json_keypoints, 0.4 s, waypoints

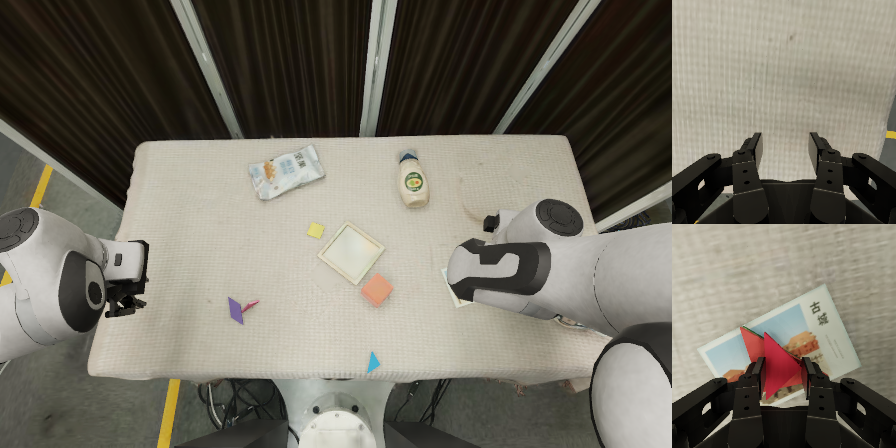R 418 -337 32, -1 1 -100, -18 -98 0, 31. L 361 400 111, 0 0 -100, -99 -11 0, 42. Camera 183 -17 866, 40 2 -92, 1 -100 -1
{"right": {"points": [418.5, -337.8, 152.0, 422.1, -311.8, 32.1, 412.9, -362.5, 31.9]}, "left": {"points": [360.9, 400.5, 230.8, 330.0, 396.7, 110.9, 391.7, 403.8, 110.8]}}

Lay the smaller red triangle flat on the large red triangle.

{"right": {"points": [419.1, -337.9, 151.9, 424.3, -304.9, 32.1, 412.6, -369.3, 31.7]}, "left": {"points": [361.0, 400.4, 230.9, 330.1, 396.9, 110.9, 391.5, 404.0, 110.8]}}
